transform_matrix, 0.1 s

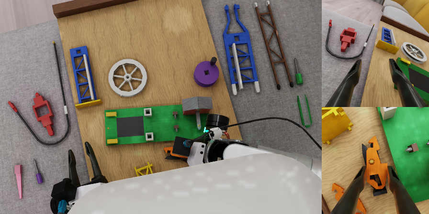R 204 -48 35, 21 45 -87, 91 -40 1, 28. L 248 174 53, 97 9 -22, 17 -91 37, 38. Camera 163 17 781, 19 -4 -98, -20 -98 0
right matrix: 0.347 0.915 0.207 0.204 0.795 -0.405 0.453 -0.048 0.498 0.008 -0.867 0.035; gripper: 0.028
left matrix: 0.169 0.170 0.971 0.248 0.394 -0.914 0.091 0.174 0.903 0.367 -0.221 0.053; gripper: 0.038

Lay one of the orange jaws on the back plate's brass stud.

right matrix: 0.347 0.916 0.202 0.203 0.796 -0.402 0.453 -0.048 0.496 0.003 -0.868 0.033; gripper: 0.000
